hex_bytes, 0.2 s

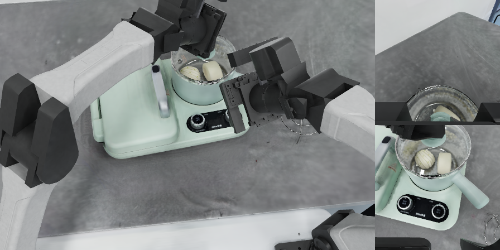R 137 620 406, -27 77 57, 90 0 43, 74. L 49 583 576, 48 56 67, 81 1 -58, 27. Camera 760, 1 85 53, 100 -1 0

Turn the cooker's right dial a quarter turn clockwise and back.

800800800800800800000800800800800800800FFF
